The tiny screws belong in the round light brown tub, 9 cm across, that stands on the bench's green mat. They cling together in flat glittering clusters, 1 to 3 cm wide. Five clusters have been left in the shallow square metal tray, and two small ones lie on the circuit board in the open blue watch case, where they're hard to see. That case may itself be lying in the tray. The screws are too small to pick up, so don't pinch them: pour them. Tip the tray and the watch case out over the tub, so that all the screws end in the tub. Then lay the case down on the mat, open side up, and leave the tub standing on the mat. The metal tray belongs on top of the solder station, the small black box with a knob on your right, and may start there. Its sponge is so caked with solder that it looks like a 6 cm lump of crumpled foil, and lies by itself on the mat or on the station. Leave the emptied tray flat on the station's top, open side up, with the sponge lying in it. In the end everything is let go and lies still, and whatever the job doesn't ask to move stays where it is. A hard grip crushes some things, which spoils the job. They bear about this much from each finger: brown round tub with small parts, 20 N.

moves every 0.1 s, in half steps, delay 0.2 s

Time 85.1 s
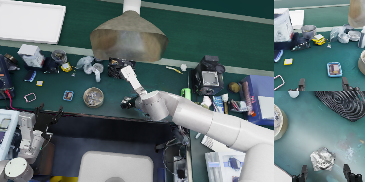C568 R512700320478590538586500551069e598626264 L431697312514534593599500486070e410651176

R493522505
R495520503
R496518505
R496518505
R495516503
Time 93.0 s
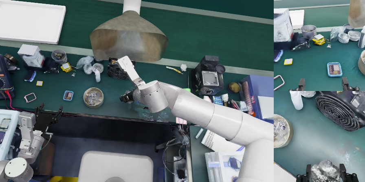C568 R510690324477590537585500552054e597622267 L431697312514534593599500486070e410651176

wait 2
R511496509502504501500e504502495
R541490535502514501500e513506488
R585484564502530501500e525512474
R634478583502542501500e535516462
R676476587499550502500e544516451
R715476578497558500500e547514445
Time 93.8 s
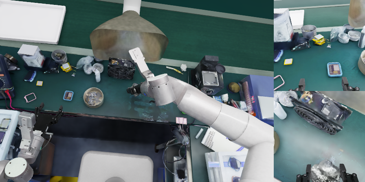C568 R521686333482589542592500540054e600623264 L431697312514534593599500486070e410651176

R738476560497560500500e548510441
R744476534497558500500e548506438
R733478510497552500500e541504440
R705482491497544500500e534500448
R659488480496534499500e525498458
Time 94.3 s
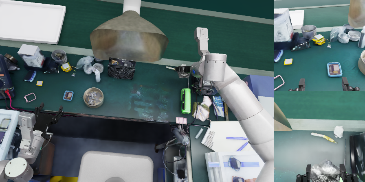C568 R575677349502589545600501493054e610626251 L431697312514534593599500486070e410651176

R596494482497520497500e515498476
R536500491498508499500e506500490
R510506495
R503506497
R500506497
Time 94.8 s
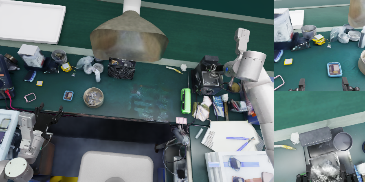C568 R603673347512589543596500472054e615625244 L431697312514534593599500486070e410651176

R501504498
R501504498
R500504497
hold
hold
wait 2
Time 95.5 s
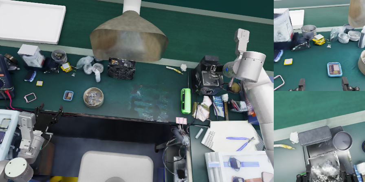C568 R603674347512590542596500472054e615625244 L431697312514534593599500486070e410651176

R500506500
R502514501502502501500
R502516501
R502516501e507480501
R500512503e510474503
R509504502500504497500
R506500505
